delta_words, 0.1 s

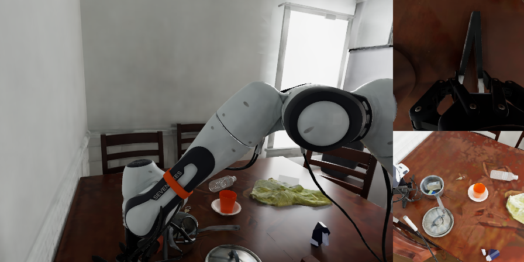R -147 571 566, -1 100 -2, -55 -2 -83, 53. Camera 602, 1 22 97, 100 -5 0

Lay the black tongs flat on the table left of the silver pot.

R left 2 down 10 away 2 tipaway 1 cw 1 tipright 1 close 40
